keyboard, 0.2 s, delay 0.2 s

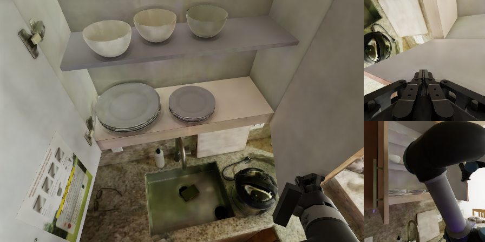R 330 522 224, 30 57 76, 22 -82 53, 1. Camera 1455, 0 76 65, 100 0 0

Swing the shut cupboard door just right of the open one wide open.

> d12 s2 q1 x1
